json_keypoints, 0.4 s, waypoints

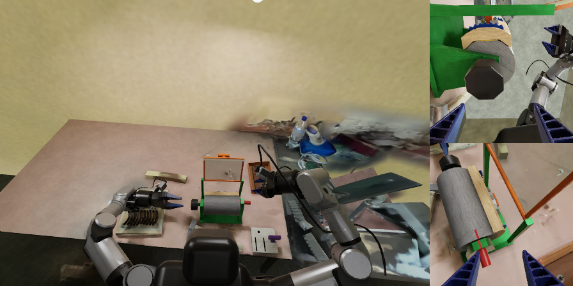R 415 -221 282, 35 62 -70, 92 -36 14, 46. L 405 137 126, -1 -100 0, 0 0 100, 76. Camera -91 -22 1077, 70 -1 -71, 2 -100 3
{"right": {"points": [372.7, -294.9, 366.4, 384.5, -208.9, 277.1, 445.7, -233.0, 286.7]}, "left": {"points": [406.3, 257.3, 125.4, 405.0, 137.5, 173.9, 405.3, 137.1, 77.9]}}

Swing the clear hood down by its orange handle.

{"right": {"points": [383.0, -254.1, 445.7, 409.9, -169.8, 355.1, 473.1, -219.0, 364.0]}, "left": {"points": [406.3, 257.2, 125.7, 405.1, 137.4, 174.1, 405.4, 137.1, 78.1]}}
